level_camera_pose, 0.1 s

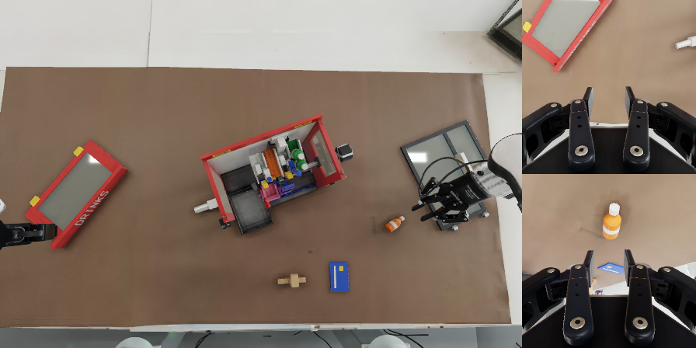R 460 798 9, -52 75 -42, 64 1 -77, 34. L -399 548 -30, 0 100 0, 100 0 6, 41. Camera 890, 2 99 14, 100 -2 0
R615700252448575458564501423034 L400637242500600500600500506041

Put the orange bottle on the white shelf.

R620712253441571461557501418034
